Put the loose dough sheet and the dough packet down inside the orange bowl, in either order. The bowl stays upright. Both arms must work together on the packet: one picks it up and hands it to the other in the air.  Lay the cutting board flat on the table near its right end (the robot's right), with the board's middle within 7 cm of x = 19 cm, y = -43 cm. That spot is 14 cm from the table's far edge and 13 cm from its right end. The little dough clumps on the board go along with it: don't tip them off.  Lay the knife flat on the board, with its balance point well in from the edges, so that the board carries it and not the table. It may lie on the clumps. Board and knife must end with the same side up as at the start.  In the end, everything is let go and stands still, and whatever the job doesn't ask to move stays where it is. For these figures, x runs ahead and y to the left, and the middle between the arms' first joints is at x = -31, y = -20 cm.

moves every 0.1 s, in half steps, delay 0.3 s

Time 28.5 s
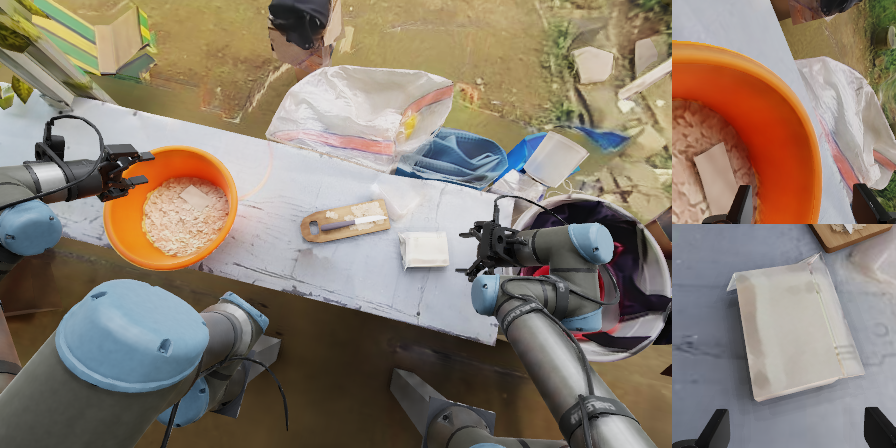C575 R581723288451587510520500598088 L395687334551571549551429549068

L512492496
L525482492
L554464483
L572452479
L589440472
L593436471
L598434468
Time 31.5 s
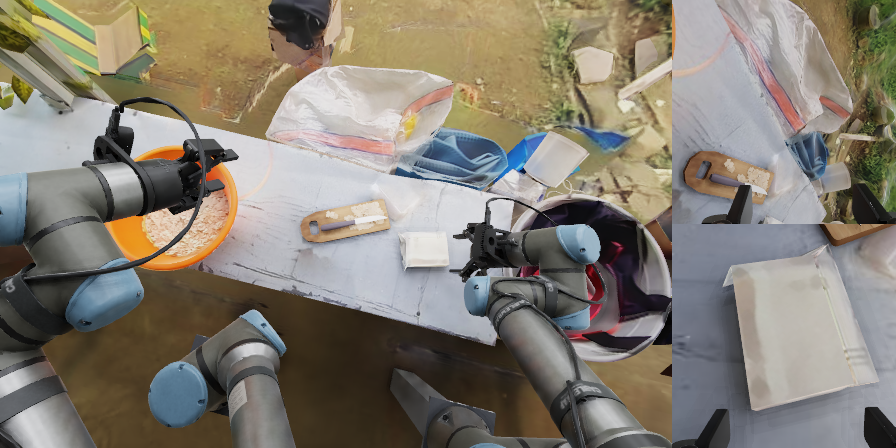C575 R578729288451587509519500598088 L455647315551571549551429549068

R492514501
R490506502
R486504502
R486500502500498500469
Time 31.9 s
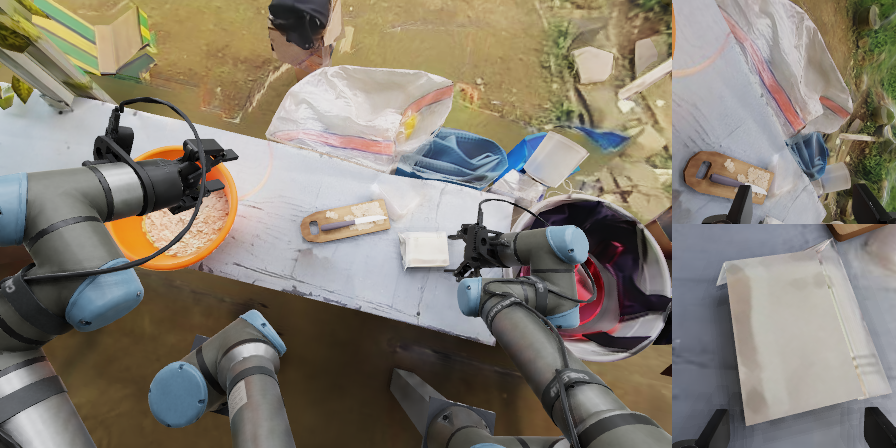C575 R576732289451587509519500598088 L454647315551571549551429549068

R488500502500498500469
R490500502500500500469
R490500502500500500483
R494500501500500500489
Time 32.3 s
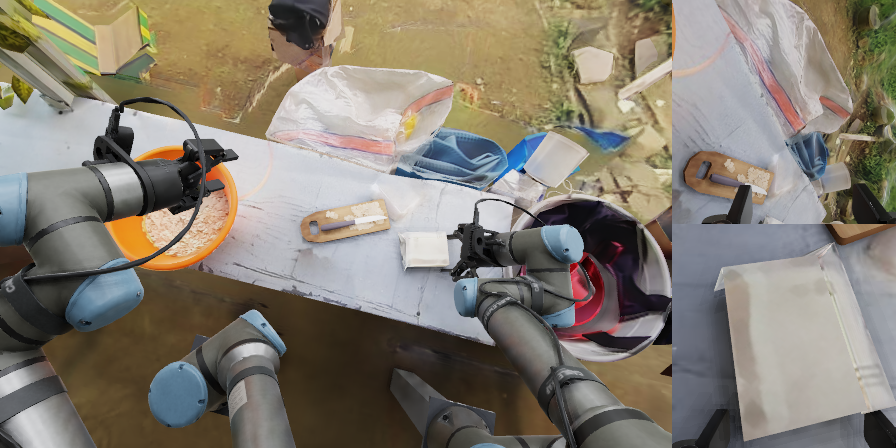C575 R574733289451587509519500598081 L454647315551571549551429549068

R496500499500500500490
R496482499500500500490
R496464499
R465438508494506499490
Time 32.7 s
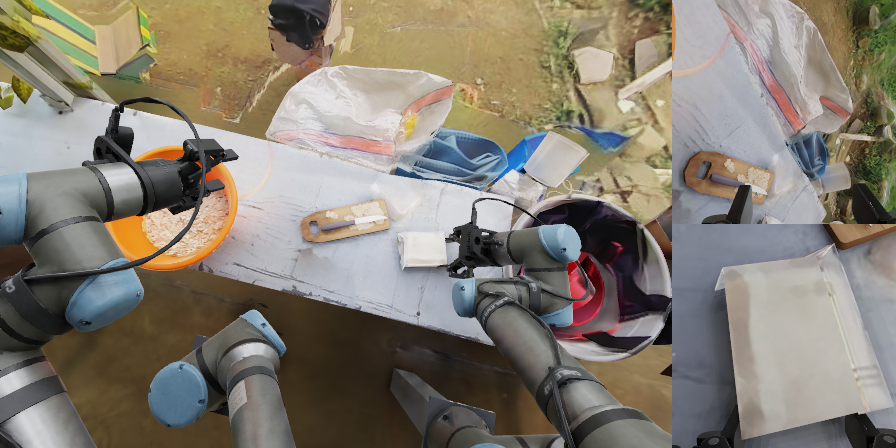C575 R573733289451587509519500598067 L454647315551571549551429549068

R434428517488514498490
R401422524480520499490
R396424523480522499490
R388426524478522499490
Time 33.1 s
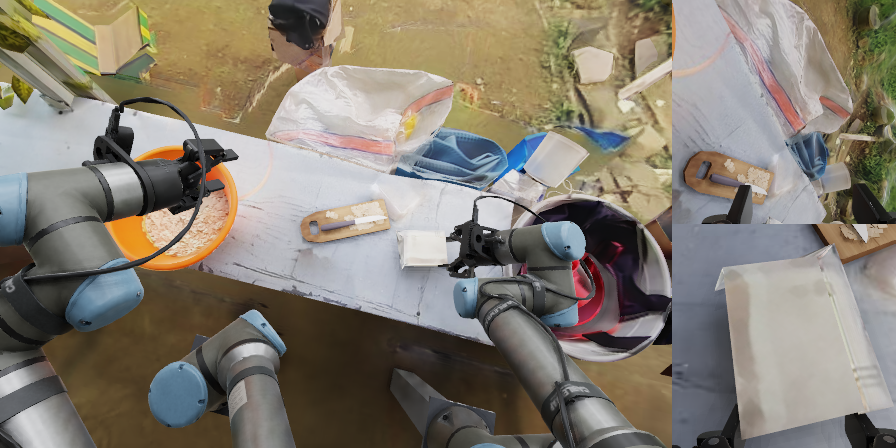C575 R570726290452587508521503598067 L454647315551571549551429549068

R390426523478524499490
R388426524476524504490
R390424523478524503490
R386424522479524505490
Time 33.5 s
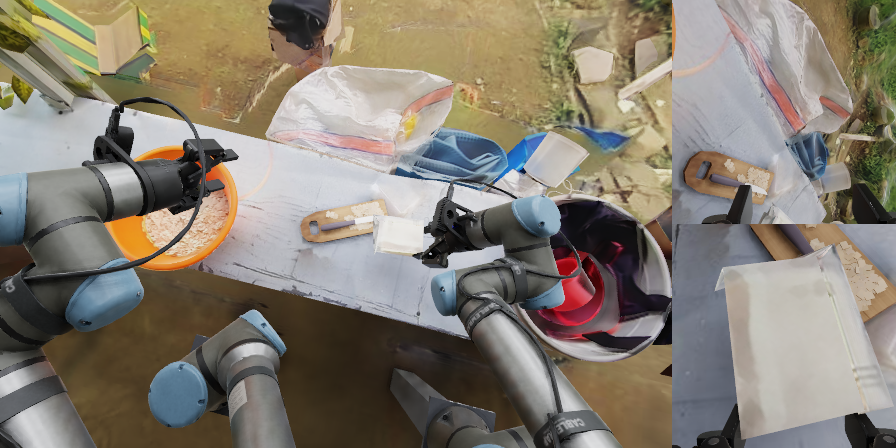C575 R552713293453588502534516593067 L454647315551571549551429549068

R388424524479524505490
R386426522477526510490
R388428524477526510490
R388428522478526512490
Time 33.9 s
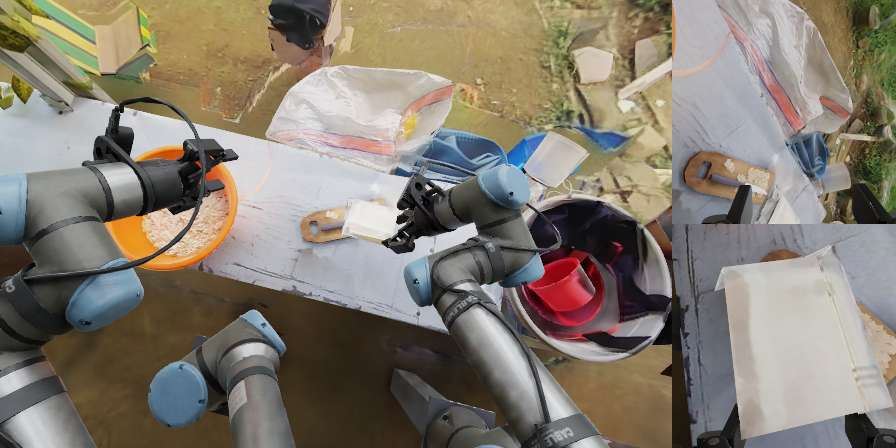C575 R532701298451587497547529583067 L454647315551571549551429549068

R388426522478526512490
R388428522478526514490
R386428522480526515490
R386428522480526517490
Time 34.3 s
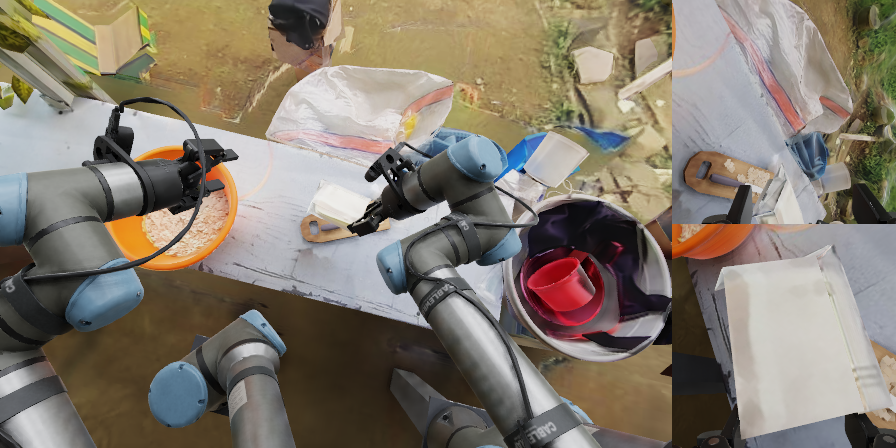C575 R512688302445584493557543570067 L454647315551571549551429549068

R386426522480526517490
R388426524483528519490
R388426524483528519490
R404434509488522516490
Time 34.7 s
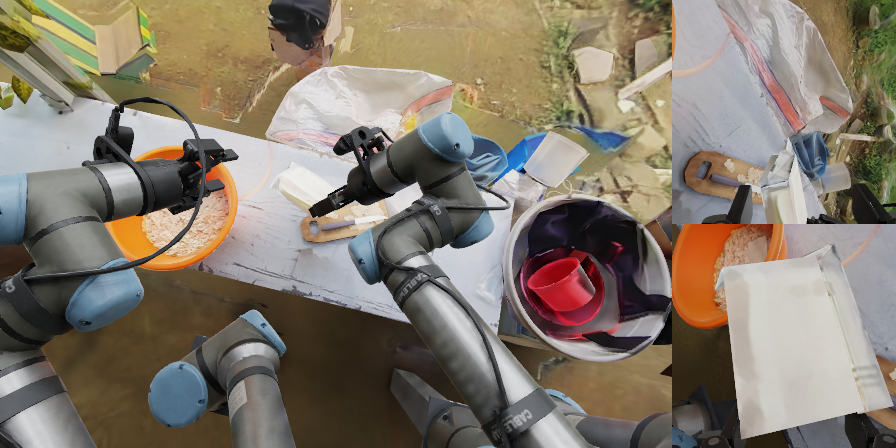C575 R492675306437577493563557553067 L454647315551571549551429549068

R419438499490516512490
R442444481497508507490
R452440475
R465450469
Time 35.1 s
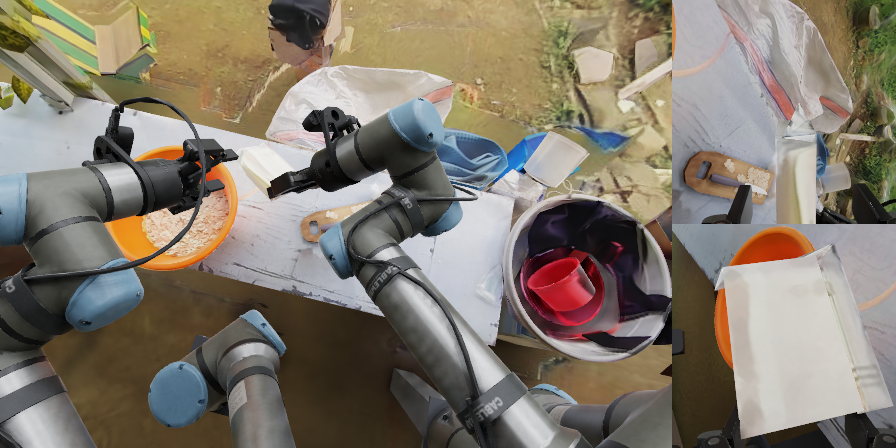C575 R474663309428570496564568537067 L454647315551571549551429549068

R469454472
R483472482
R491482491
R500492498
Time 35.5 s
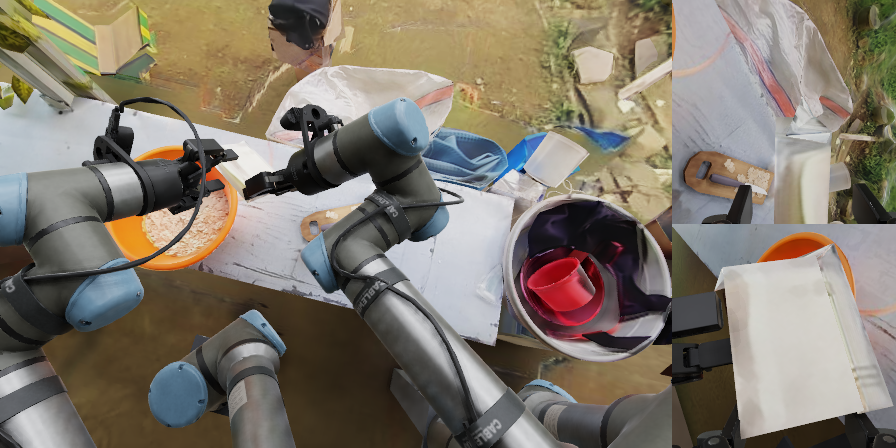C575 R466655305427568497564569534067 L454647315551571549551429549068

R500494498
R500494498
R498496498
R498496498
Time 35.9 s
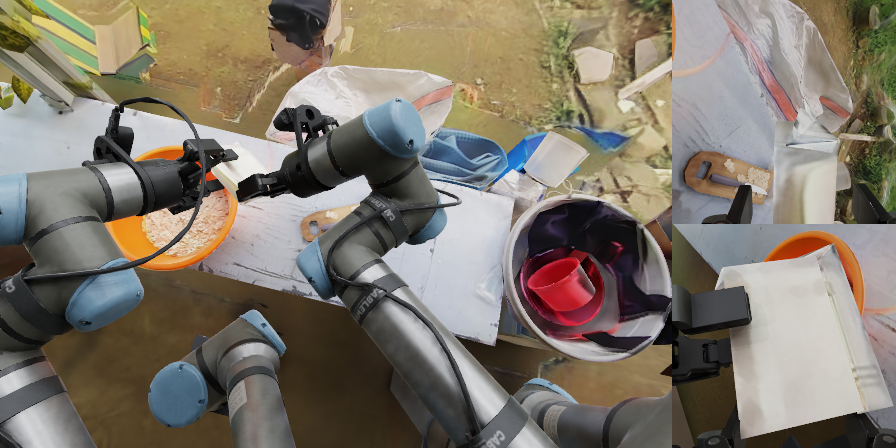C575 R465652304427568498563569534067 L454647315551571549551429549068

R500496498
R500496500
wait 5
L500500500500500500460
L500500500500500500460
L500500500500500500460
L500500500500500500460
L500500500500500500465
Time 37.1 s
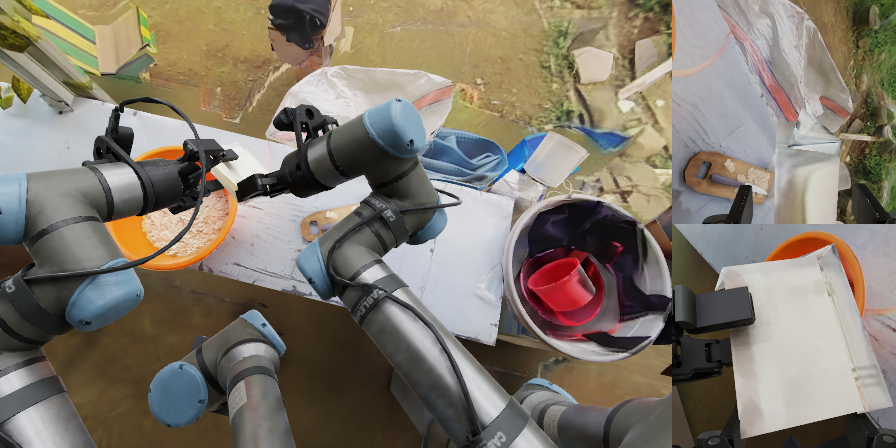C575 R465652304427568498563569535067 L454647315551571549551429549059

L500498500500500500468
L500498500500500500468
L500500500500500500468
hold
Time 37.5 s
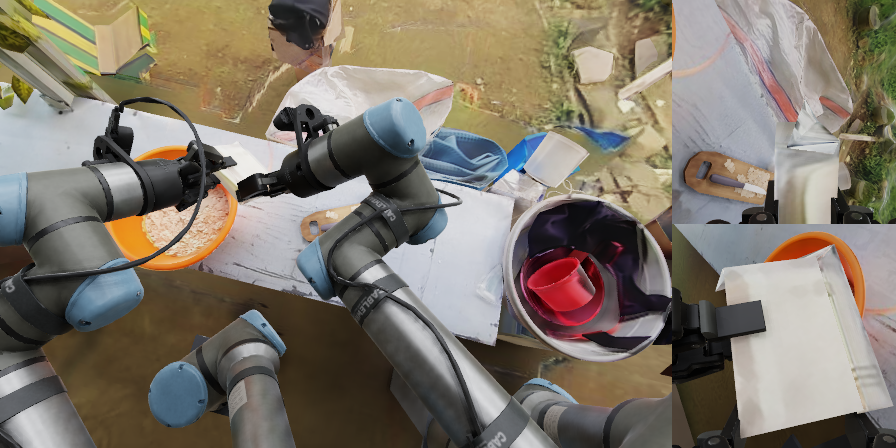C575 R465652304427568498563569534067 L454647315551571549551429549032

hold
R500500498500500500522
R500500498500500500522
R510490500500500500522
R522482501498500500513 L500500500500500500470
R547460503 L500500500500500500470
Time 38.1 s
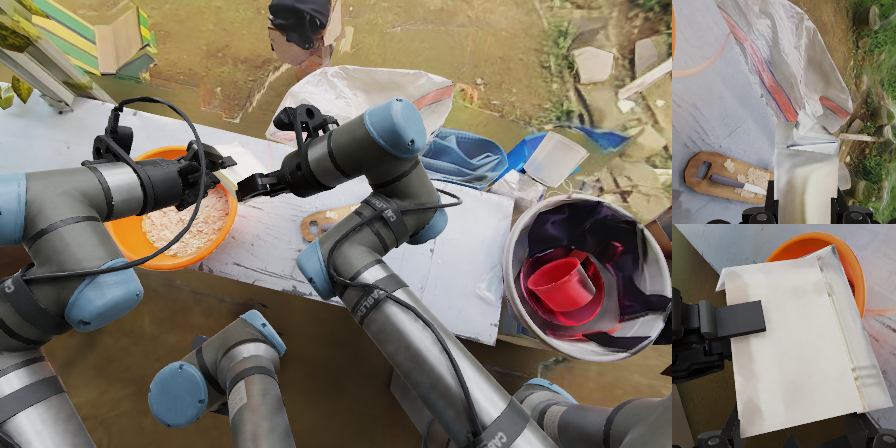C575 R465651304427568498563569535071 L454647315551571549551429549031

R563446502 L500500500500500500470
R565442504500500498460
R559450503500500498460
R533472503500500498460
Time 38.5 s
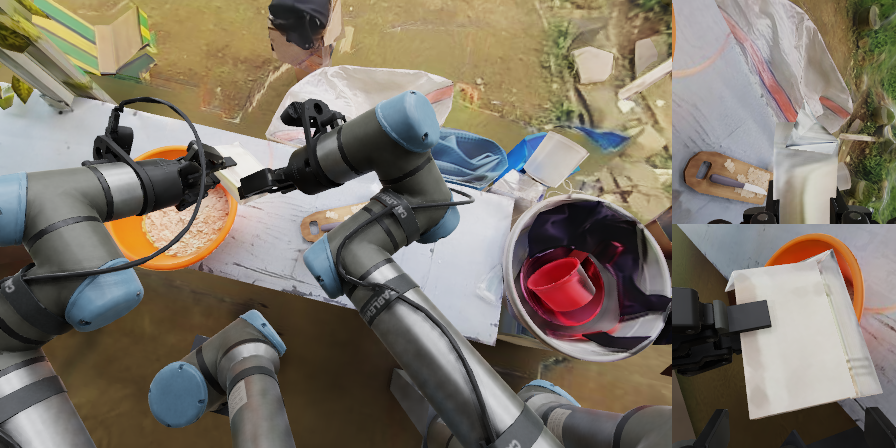C575 R469647304426568497563570534088 L454647315551571549551429549031

R516490501500500500467
R502502502500500500481
R502504502500500500493
R502506502
